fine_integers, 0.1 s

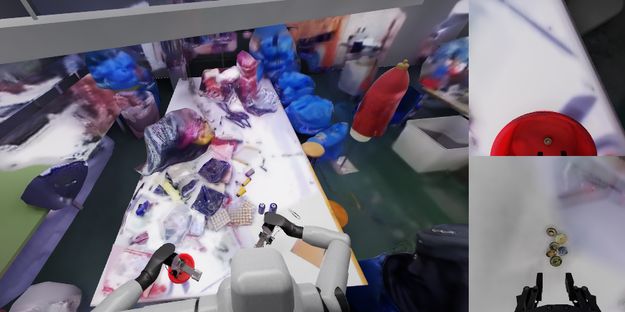R 352 -133 46, 0 3 -100, 67 75 2, 31. L 232 375 71, -1 0 -100, -89 45 1, 25. Camera -42 59 1247, 70 -4 -72, -8 -100 -3
35171,-13303,4567,-11140,-29223,-407,3074,23186,37491,7098,16415,-26736,-77,2459

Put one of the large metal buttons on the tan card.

35470,-13475,4676,-10932,-29507,-101,3110,23330,37420,8208,16414,-26800,12,2480
